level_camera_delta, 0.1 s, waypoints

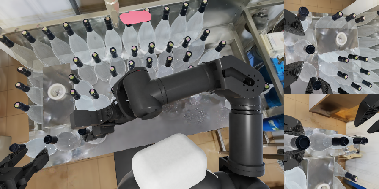R -226 690 60, -68 72 -15, -21 1 98, 29. L -349 606 -7, -2 83 56, 100 -1 4, 60. Camera 944, 0 96 29, 100 0 0

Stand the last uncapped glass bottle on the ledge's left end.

R502505503500501499471 L500500500499500500499
